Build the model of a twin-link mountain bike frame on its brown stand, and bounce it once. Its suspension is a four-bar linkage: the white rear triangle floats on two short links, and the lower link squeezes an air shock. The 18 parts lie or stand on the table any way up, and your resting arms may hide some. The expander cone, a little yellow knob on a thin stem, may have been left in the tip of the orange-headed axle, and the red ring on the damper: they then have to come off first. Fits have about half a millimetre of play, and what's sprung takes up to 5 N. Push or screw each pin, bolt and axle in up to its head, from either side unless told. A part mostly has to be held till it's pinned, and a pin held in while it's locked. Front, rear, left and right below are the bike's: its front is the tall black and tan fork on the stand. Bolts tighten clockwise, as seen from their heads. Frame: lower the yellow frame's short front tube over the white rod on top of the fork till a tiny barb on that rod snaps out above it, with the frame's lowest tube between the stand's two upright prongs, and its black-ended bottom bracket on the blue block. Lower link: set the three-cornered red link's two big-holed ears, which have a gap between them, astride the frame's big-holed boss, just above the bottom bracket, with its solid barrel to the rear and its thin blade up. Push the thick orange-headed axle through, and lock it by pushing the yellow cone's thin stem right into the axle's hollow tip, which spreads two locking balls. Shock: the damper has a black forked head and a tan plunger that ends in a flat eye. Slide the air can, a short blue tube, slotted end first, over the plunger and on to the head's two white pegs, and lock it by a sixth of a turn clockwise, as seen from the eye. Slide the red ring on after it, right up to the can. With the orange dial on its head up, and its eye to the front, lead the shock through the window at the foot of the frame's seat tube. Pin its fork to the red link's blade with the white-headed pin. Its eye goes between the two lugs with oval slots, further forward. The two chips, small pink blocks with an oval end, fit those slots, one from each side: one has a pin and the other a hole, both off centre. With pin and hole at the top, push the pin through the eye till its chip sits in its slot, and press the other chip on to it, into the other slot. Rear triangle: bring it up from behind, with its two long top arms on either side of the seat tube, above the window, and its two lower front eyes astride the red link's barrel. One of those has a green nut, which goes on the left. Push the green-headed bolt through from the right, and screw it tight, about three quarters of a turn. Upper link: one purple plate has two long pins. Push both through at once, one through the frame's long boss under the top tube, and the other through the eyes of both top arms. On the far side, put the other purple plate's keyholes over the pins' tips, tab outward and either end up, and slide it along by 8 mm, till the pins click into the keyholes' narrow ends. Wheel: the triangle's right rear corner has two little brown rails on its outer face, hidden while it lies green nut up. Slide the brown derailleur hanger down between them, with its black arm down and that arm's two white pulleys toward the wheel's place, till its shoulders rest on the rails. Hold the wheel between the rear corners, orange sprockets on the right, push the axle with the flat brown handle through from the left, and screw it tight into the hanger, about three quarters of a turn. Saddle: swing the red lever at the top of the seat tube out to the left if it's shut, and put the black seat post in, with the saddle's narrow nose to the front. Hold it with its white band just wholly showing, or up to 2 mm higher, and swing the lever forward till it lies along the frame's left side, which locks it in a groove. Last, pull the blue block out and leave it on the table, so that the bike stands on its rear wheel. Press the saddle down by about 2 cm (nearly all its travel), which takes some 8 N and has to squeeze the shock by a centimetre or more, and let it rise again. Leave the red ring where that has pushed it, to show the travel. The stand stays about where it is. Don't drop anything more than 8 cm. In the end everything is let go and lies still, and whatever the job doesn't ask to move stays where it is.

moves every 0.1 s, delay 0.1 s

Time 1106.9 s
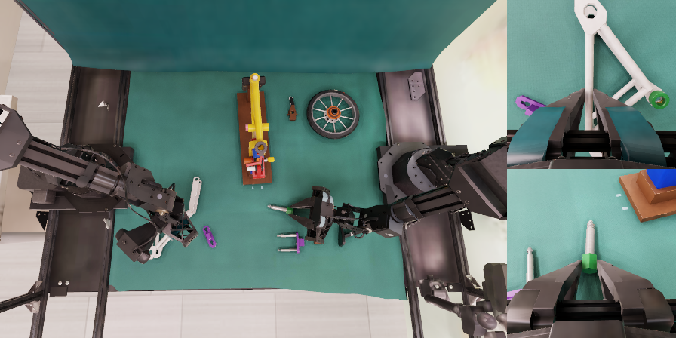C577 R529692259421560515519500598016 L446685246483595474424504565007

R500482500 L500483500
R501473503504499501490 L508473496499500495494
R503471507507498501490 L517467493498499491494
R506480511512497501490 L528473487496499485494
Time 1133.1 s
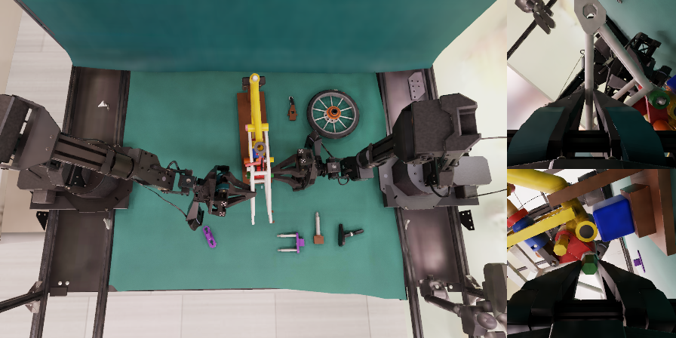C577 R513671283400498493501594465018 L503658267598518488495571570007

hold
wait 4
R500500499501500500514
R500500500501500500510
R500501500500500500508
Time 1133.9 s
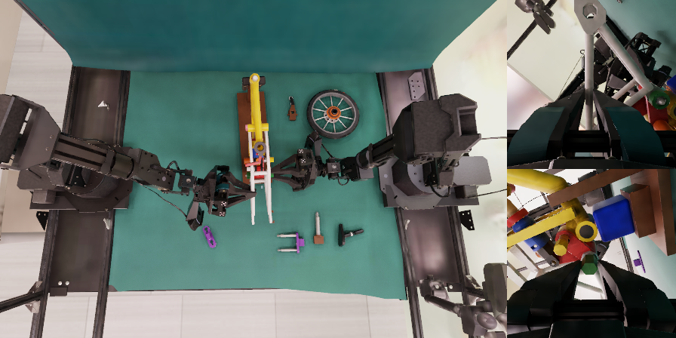C577 R513671283400498493501594466024 L503658267598518488495571570007

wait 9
R501500500
hold
R501500500523500502500
R501500500545501503500
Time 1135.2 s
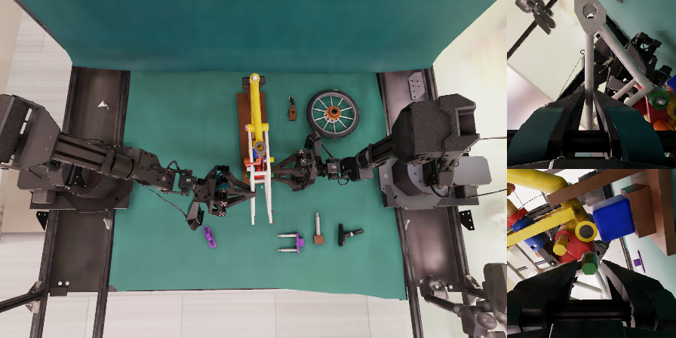C577 R513671282400498493500597474028 L503658267598518488495571570007

R501500501558501504500
R501500501560501504500
R501500501560501504500
R501499501560501505500
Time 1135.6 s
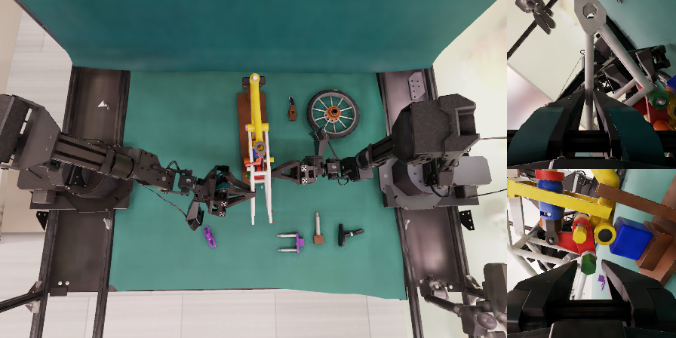C577 R513671282400498493495588548028 L503658267598518488495571570007

R501499500560501505500
R501498500560501505500
R501499500560501504500
R501499500560501504500
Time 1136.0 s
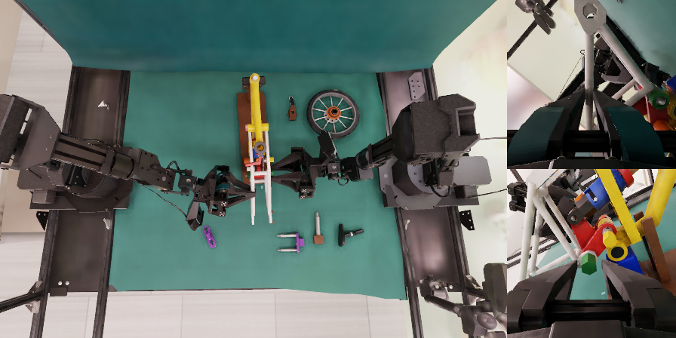C577 R513671282400498492492527596028 L503658267598518488495571570007

R501499500560501504500
R501498500559501504500
R501498500559501504500
R501498501559501504500
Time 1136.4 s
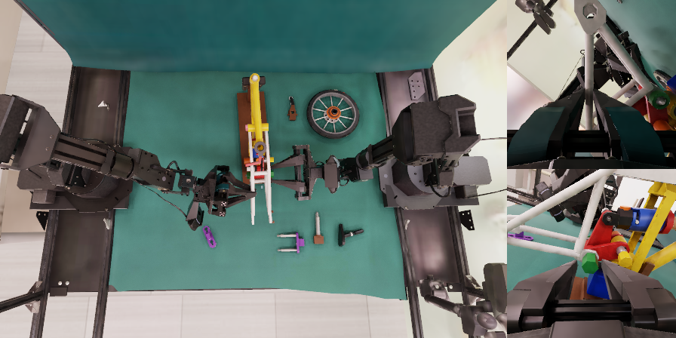C577 R513671282400498492494450587028 L503658267598518488495571570007

R501498501559500505500
R501498501558501505500
R501498501536501503500
R501499502513501501500
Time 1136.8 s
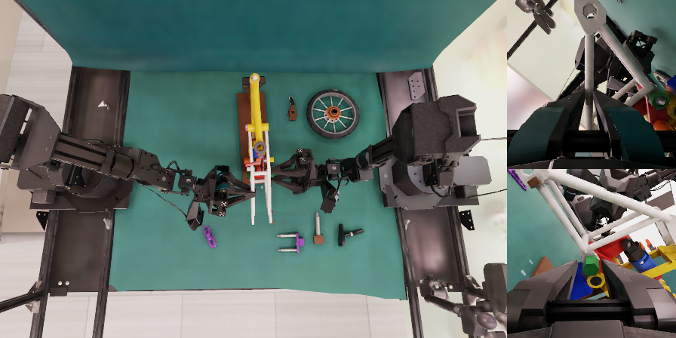C577 R513671282400498492499406535028 L503658267598518488495571570007

hold
hold
hold
R501499501499500500473
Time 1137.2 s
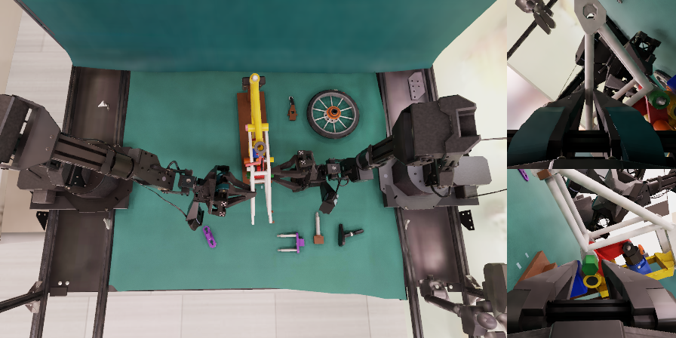C577 R513671282400498492499406533028 L503658267598518488495571570007

R501499501499500500473
R501500501499500500483
R501500501499500500483
R501500500499500500483
hold
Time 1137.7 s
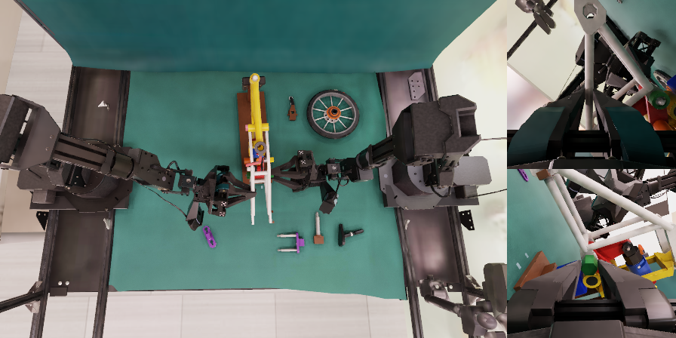C577 R513671282400498492499406533018 L503658267598518488495571570007

hold
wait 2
R500500500483500498490
R499500500467499497490
R497499500458500497490
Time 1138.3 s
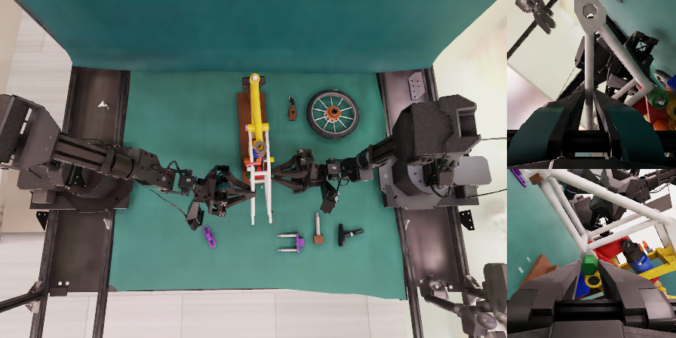C577 R513671282400498492498411546018 L503658267598518488495571570007

R496500500456500496490
R494500500462500497490
R493500499469499497490
R493500499472499498490
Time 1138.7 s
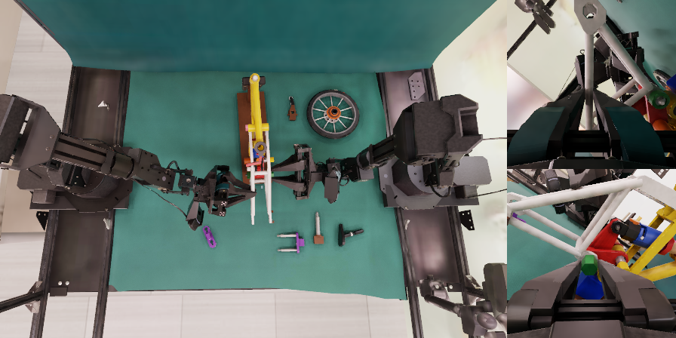C577 R513671282400498493494447585018 L503658267598518488495571570007

R494500500472500498490
R500500500500500500490
R500500500500500500490
hold
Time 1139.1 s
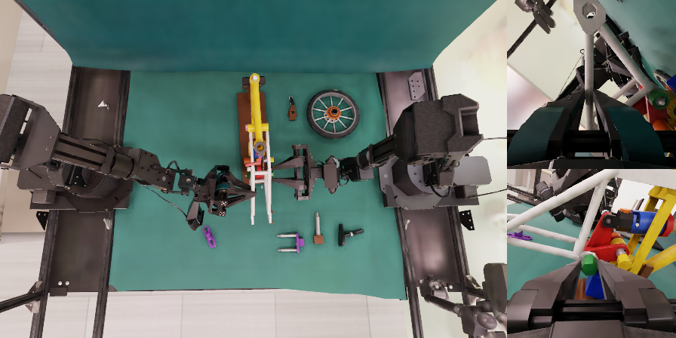C577 R512671282400499492493466594018 L503658268598518488495571570007

hold
hold
hold
R499500500500500500514
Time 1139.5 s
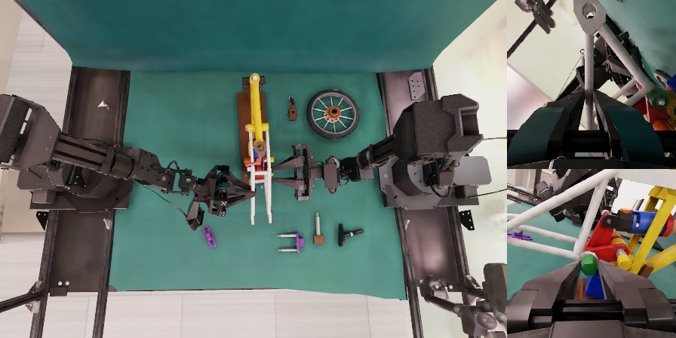C577 R512671282400499492493467594018 L503658268598518488495571570007

R499500500500500500512
R499500500500500500510
hold
hold
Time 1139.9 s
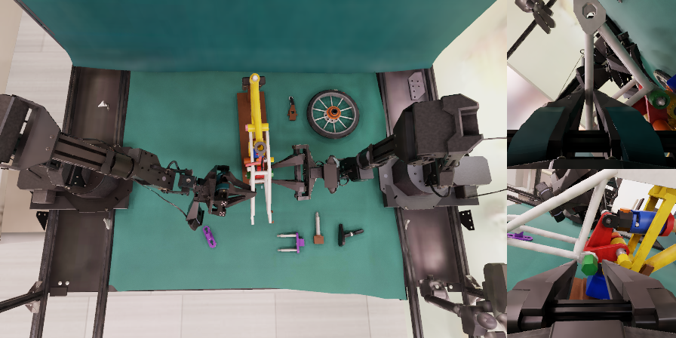C577 R512671282400499492493468594029 L503658267598518488495571570007

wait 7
R507500500
R513500501
R522500502
R527499502501500500500
R523503504503506497500
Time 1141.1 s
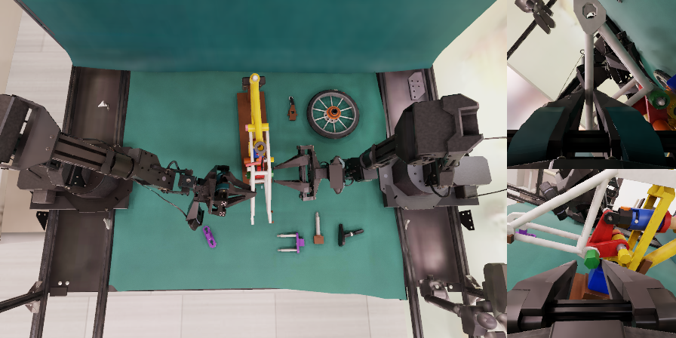C577 R517671282400499492493467594029 L503658267598518488495571570007

R517505505503511494500
R513507502503514492509
R511509500503515490509
R509508487500514489506
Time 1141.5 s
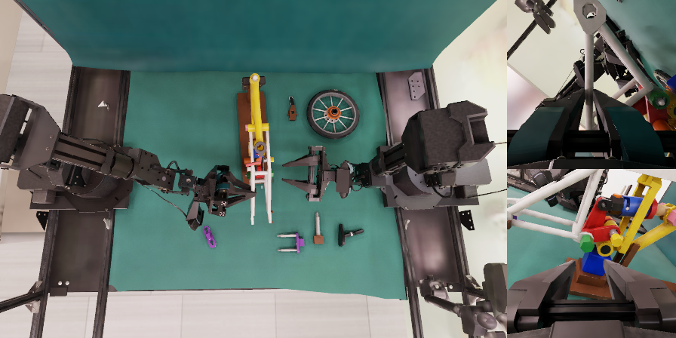C577 R522673284400506505503464593035 L503658267598518488495571570007

R507507473498512487500
R508506461494507488500
R509505459492505489500
R509504463491504491500
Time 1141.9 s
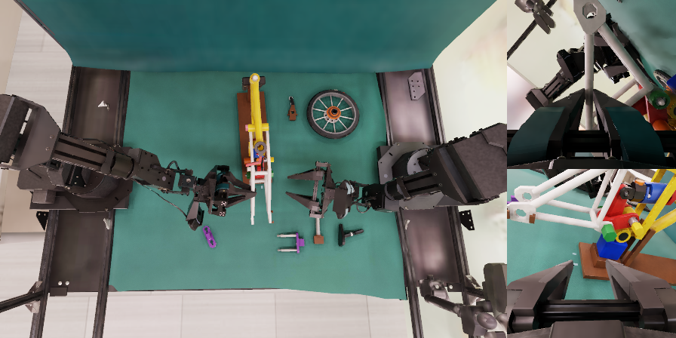C577 R526677272404523517509467594038 L503658267598518488495571570007

R511505463490502491500
R513505462489500491500
R514505463490500491500
R515504462490499492500
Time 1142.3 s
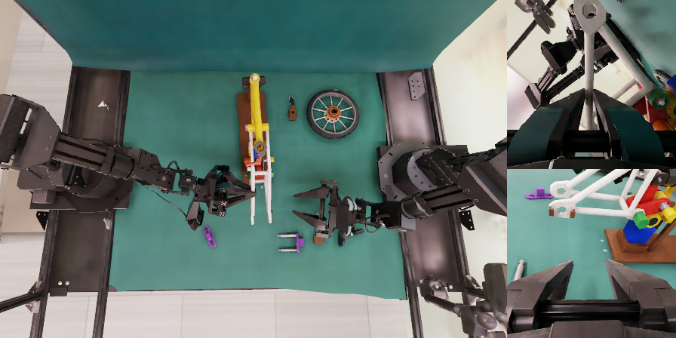C577 R530679261408535516507476597038 L503658267598518488495571570007

R517504461489498492500
R518504463489498492500
R517504467490497492500
R515503471492498493500
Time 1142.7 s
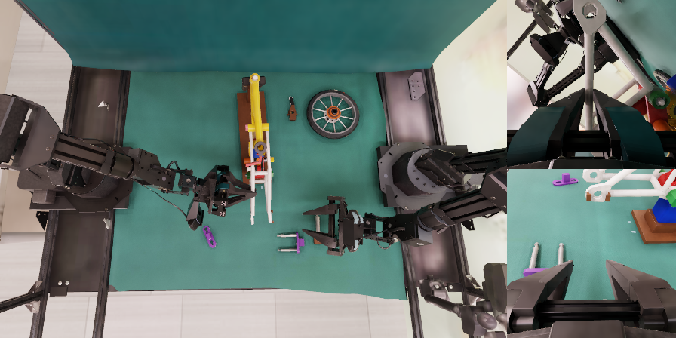C577 R537681249412547509503487599038 L503658267598518488495571570007

R512501476493498495500
R510500479494498496500
R507500484496498497500
R505500486497498498500
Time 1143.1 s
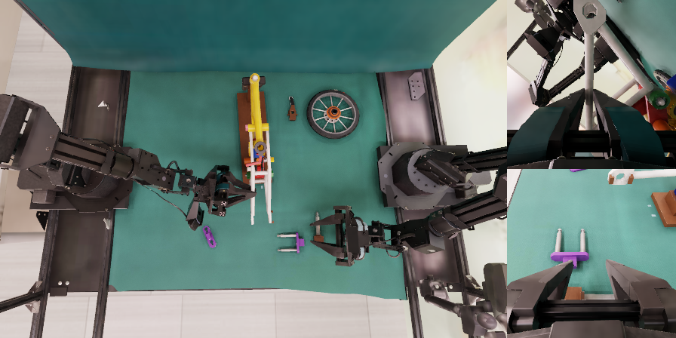C577 R542682242416554503501495600038 L503658267598518488495571570007

R504499487497498498500
R504498488497498499500
R504498488497499499500
R504498488497499499500
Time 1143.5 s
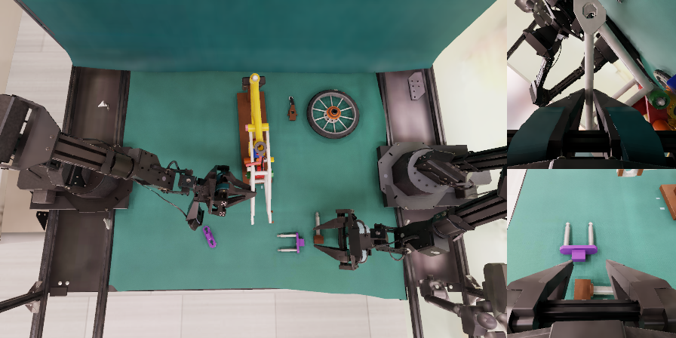C577 R544683240417556501500497600038 L503658267598518488495571570007

R504499487497498498500
R502498490
R500498492
R499498494
